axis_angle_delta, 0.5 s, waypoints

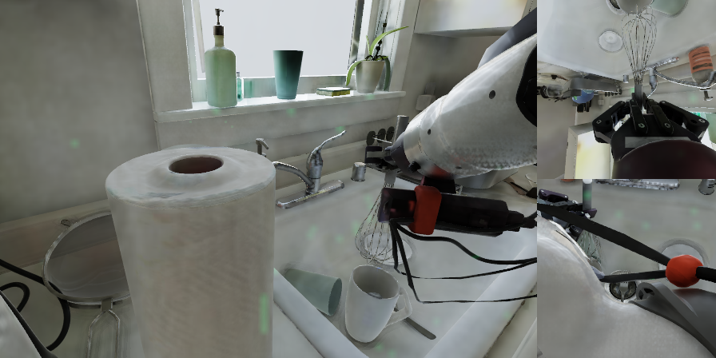R 450 150 187, 62 -60 -50, 71 71 3, 19. Camera 211 608 362, 73 -55 -40, -60 -80 1

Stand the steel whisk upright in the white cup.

position: -0.9 0.3 -0.1; rotation: -0.98 -0.16 0.08 2.7; gripper: 0.0
